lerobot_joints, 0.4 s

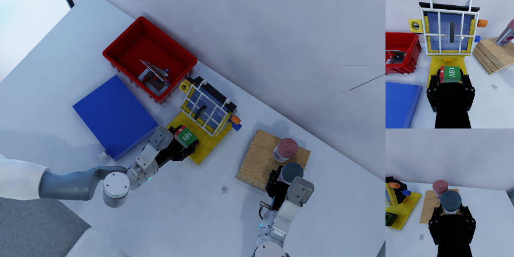R joints 83 56 -101 -90 96 9 -24, 646 -255 136, 85 16 -50, 18 -98 0, 47. L joints -46 25 72 -91 -69 9 52, 587 31 67, 89 -14 -43, -13 -99 4, 55. Camera 383 -143 1030, 23 17 -96, 60 -80 0
{"right_j1.pos": 83.1, "right_j2.pos": 55.6, "right_j3.pos": -100.9, "right_j4.pos": -89.5, "right_j5.pos": 95.7, "right_j6.pos": 8.9, "right_j7.pos": -23.7, "right_grip.pos": 64, "left_j1.pos": -46.3, "left_j2.pos": 24.6, "left_j3.pos": 71.9, "left_j4.pos": -90.7, "left_j5.pos": -68.9, "left_j6.pos": 9.4, "left_j7.pos": 52.3, "left_grip.pos": 76}

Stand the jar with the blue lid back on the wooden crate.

{"right_j1.pos": 81.8, "right_j2.pos": 54.4, "right_j3.pos": -101.3, "right_j4.pos": -88.5, "right_j5.pos": 95.2, "right_j6.pos": 7.4, "right_j7.pos": -23.7, "right_grip.pos": 2, "left_j1.pos": -45.6, "left_j2.pos": 24.1, "left_j3.pos": 72.1, "left_j4.pos": -90.7, "left_j5.pos": -67.2, "left_j6.pos": 7.0, "left_j7.pos": 53.8, "left_grip.pos": 24}
